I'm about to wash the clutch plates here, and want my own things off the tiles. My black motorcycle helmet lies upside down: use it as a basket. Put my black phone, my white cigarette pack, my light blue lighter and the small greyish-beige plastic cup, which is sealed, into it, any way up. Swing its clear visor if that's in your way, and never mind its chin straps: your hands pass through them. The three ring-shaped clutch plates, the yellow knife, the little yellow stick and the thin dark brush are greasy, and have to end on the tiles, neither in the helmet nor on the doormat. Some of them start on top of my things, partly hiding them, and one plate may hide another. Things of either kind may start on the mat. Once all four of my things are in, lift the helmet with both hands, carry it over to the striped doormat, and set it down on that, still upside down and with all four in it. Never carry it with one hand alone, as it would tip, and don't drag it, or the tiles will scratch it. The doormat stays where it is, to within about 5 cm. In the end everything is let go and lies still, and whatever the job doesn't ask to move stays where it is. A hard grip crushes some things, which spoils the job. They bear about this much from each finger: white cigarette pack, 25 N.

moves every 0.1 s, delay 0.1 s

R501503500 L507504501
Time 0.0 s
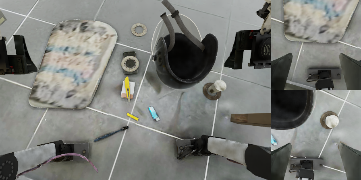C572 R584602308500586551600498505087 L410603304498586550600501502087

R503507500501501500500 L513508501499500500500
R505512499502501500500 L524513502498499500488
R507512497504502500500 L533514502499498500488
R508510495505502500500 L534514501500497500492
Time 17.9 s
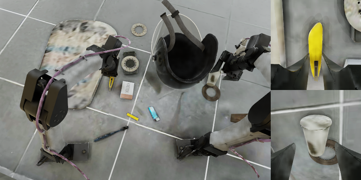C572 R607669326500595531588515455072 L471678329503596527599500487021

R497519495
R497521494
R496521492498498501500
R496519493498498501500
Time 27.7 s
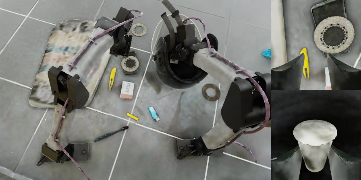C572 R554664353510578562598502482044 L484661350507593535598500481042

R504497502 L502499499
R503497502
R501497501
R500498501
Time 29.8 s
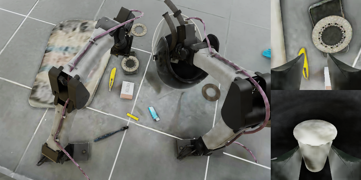C572 R554664354511577563598502480044 L485661349507593535598500480042

R499498500500499500513
R499498501
R499498501
R499498501
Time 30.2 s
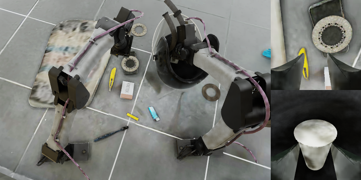C572 R554664354511577563598502480058 L485661349507593535598500480042

R499492499
R498485497
R500467491499495499500
R502452488498491498500
R502439484498486498500
R501436482498483498500
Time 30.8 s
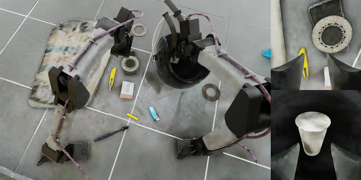C572 R555652348509580560599499486058 L485661349507593535598500480042

R501441474497482498500
R501447468496483498500
R498456459495484499500
R495462455495485499500
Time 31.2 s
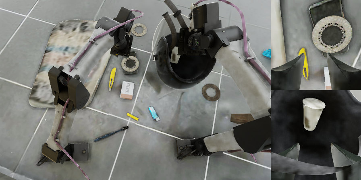C572 R556632337502583556600496502058 L485661349507593535598500480042

R491473455495487500500
R488482459495489501500
R485489460494490501500
R483497460494491501500
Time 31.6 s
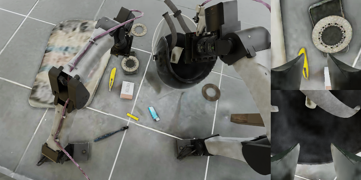C572 R556623321497585552599495512058 L485661349507593535598500480042

R482503459494491501500
R482509456493492500500
R481521456490493499500
R480527459490495499500
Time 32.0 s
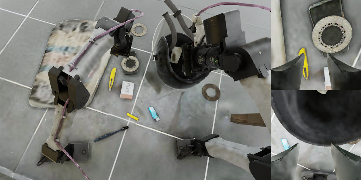C572 R550621309491586551597496523058 L485661349507593535598500480042

R480531459489496499500
R481534461489497498493
R482536464490498498493
R483538466491498497495
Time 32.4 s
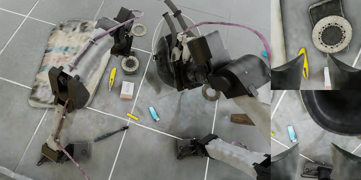C572 R542628296488590543595498531051 L485661349507593535598500480042

R483540470492499497500
R482540473492499497500
R483541474492499497500
R483543475492498497500
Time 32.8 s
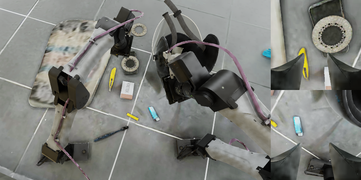C572 R535638288486592537593500537050 L485661349507593535598500480042

R484544475492498497500
R486544475492498496500
R492535481492500496500
R494535483492500495500
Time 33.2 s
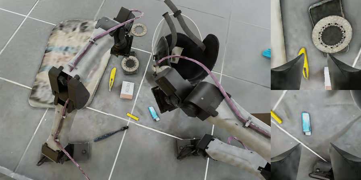C572 R530647282484593533591501541050 L485661349507593535598500480042

R494534485493500495500
R494536483492498495500
R497533485492499495500
R498529486493499496500
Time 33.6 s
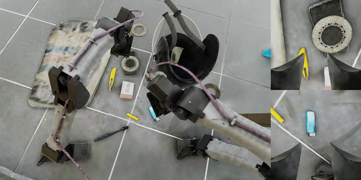C572 R526653280484594530590501543050 L485661349507593535598500480042

R499526486493499496500
R501522487494499496500
R501522488494500496500
R501522489494500496500
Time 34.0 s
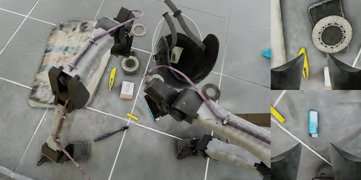C572 R525656278484594529590502544050 L485661349507593535598500480042

R501524488493499495500
R502524488493499495500
R502523488494499496500
R503520489494499496500
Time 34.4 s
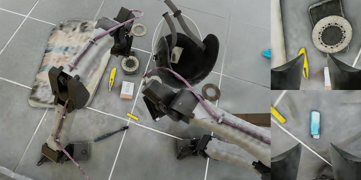C572 R524659278484595527589502545050 L485661349507593535598500480042

R504518490494500496500
R504517490495500496500
R505516490495500496500
R505516490495500496500
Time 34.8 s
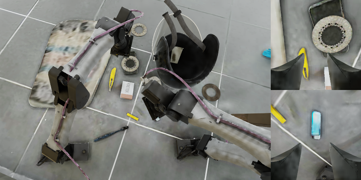C572 R524659277484595527589502545050 L485661349507593535598500480042

R505515491495500496500
R504512493496500497500
R502507495497500498500
R500503498
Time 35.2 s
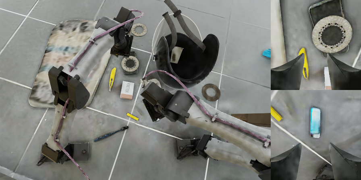C572 R525663275487596523589501545050 L485661349507593535598500480042

hold
hold
hold
hold
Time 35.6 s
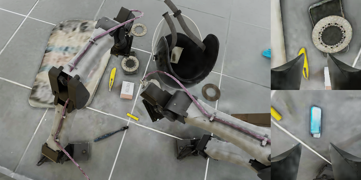C572 R525663275488597522589501545050 L485661349507593535598500480042

R500506501 L501506501
R500513501500501500500 L502513502
R501524501 L502524502
R502528501500502499500 L500534499498500502500
R503527500 L498535495496500503500
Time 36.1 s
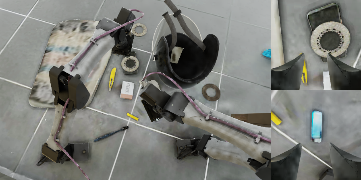C572 R524669276486596523589502545050 L486665352508592537598499480042

R504518500 L498525496497500503500
R503515501 L499525496497500502500
R502513502 L498528496497500503500
R502514502 L497530495496500503500
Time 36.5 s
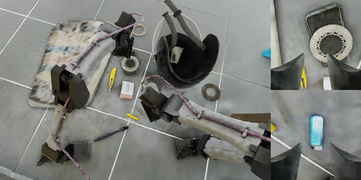C572 R524675276487596523590502544050 L487668352509592538598499480042

R503512502 L497529495496500503500
R503511502 L497529495496500503500
R503509502 L497530494496500503500
R503509502 L496531494495500503500
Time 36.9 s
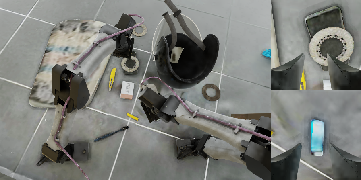C572 R524678276487597523590502544050 L487670353509592539598498480042

R503509502 L496531494495500504500
R504507502 L496529494495500503500
R504505502 L496526494496500503500
R503502502 L496523494496500503500
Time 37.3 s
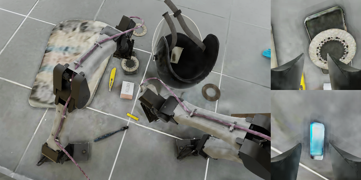C572 R524680276487597523590502544050 L487672353509592538598499480042

R503502502 L496521493496500503500
R503501502 L496520494496500503500
R503501502 L496520494496500503500
R503501502 L497518494496500503500
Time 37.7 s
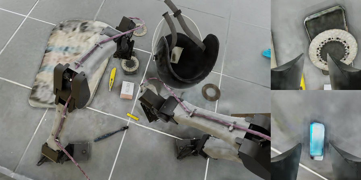C572 R524681276487597523590502544050 L487674352508593537598499480042

R502501502 L497513496497500502500
R502501501 L498506498
R502501501
R502501501
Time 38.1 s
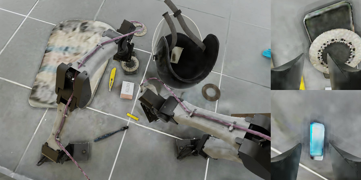C572 R524681276487597523590502544050 L486678351507594535598500480042

R502501501
R502501501
R502501501
R502501501
R502501501
R502500501
R502498500500501499460 L500501500500500500460
R502497500500501499460 L500501501500500500460
R501497500500501500468 L500501500500500501477
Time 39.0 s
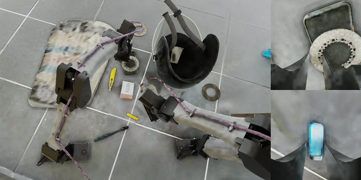C572 R524681276488597523590501544022 L486678351507594535598500480024

R501497500500500500479 L500501500500500500476
R501497500500500500479 L500501501500500500476
R501497500500500500479
R501497500
R501497500
R500498500 L500502501
R499498501 L500502501
R500500500 L500500500
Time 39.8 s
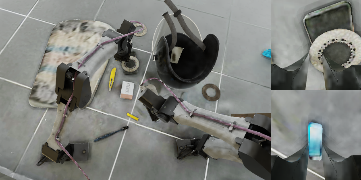C572 R524681276488597523590501544023 L486678351507594535598500480024

hold
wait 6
R499493500 L500495500
R499485500 L500490500
R501471502500501500490 L500484500
